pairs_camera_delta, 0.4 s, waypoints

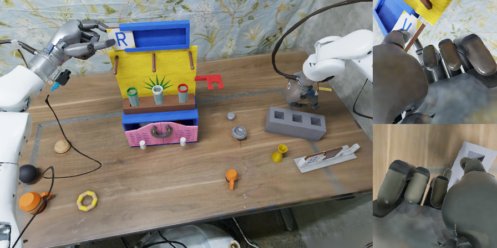R 445 -64 863, 80 29 53, 47 24 -85, 24, tips -52 -143 235, -50 -176 235, -22 -139 139, -2 -145 133, 13 -153 127. L -194 -228 639, 96 4 28, -14 -80 58, 6, tips -47 162 213, -48 178 214, -21 150 135, -3 156 125, 14 163 110. Camera 793, 0 -58 -82

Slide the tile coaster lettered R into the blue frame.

R: rotation rx=+0.1 ry=+0.0 rz=+0.0 grip=+3 thumb thumb_x=+0 thumb_y=-1 thumb_z=+0 index index_x=+0 index_y=+1 index_z=+0 | L: position x=+9 y=+0 z=+0 rotation rx=-0.1 ry=+0.1 rz=+0.0 grip=-6 thumb thumb_x=+0 thumb_y=+0 thumb_z=+0 index index_x=+0 index_y=+0 index_z=+0 ring ring_x=+0 ring_y=+0 ring_z=+0
